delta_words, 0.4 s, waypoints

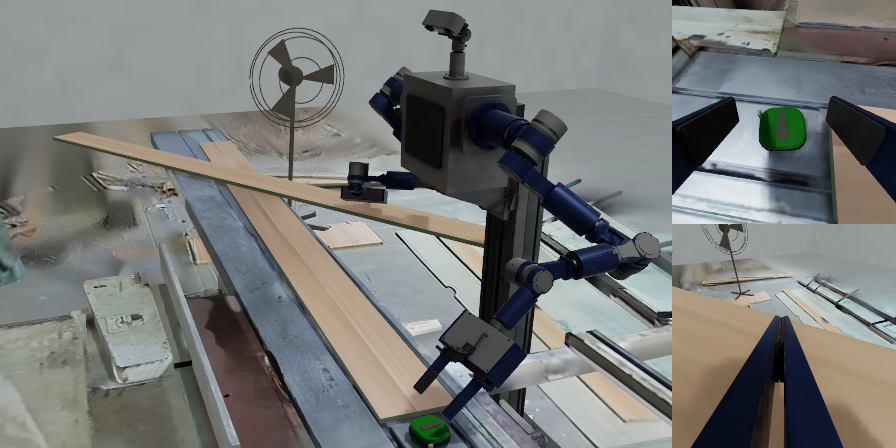R 128 826 2532, 21 41 89, 97 0 -23, 0. L 187 772 1157, -68 64 -35, -46 0 89, 86. Camera 865, 0 34 94, 100 0 0

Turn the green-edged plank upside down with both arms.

R left 2 down 2 near 3 tipaway 0 L right 0
